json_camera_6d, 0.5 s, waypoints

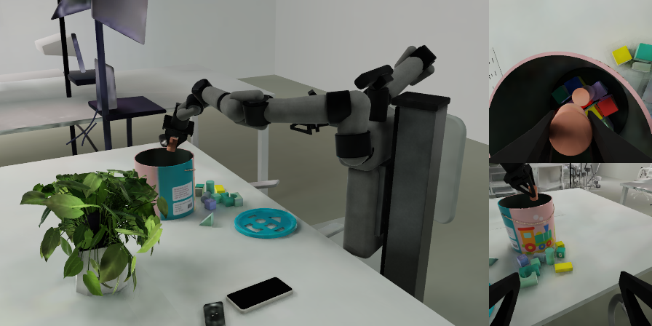R 173 -144 2119, -99 15 1, -4 -34 94, 88. L -246 -67 1994, -31 69 66, 95 24 21, 28. Camera 845, 0 -94 -34
{"right": {"position": [0.173, -0.144, 2.119], "rotation": [-0.148, -0.929, -0.338, -0.038, -0.336, 0.941], "gripper": 0.088}, "left": {"position": [-0.246, -0.067, 1.994], "rotation": [0.013, -0.688, 0.726, 0.949, 0.236, 0.207], "gripper": 0.028}}

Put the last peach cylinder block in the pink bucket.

{"right": {"position": [0.173, -0.144, 2.119], "rotation": [-0.150, -0.929, -0.337, -0.039, -0.335, 0.941], "gripper": 0.089}, "left": {"position": [-0.289, 0.050, 1.997], "rotation": [-0.004, -0.685, 0.728, 0.954, 0.216, 0.208], "gripper": 0.017}}
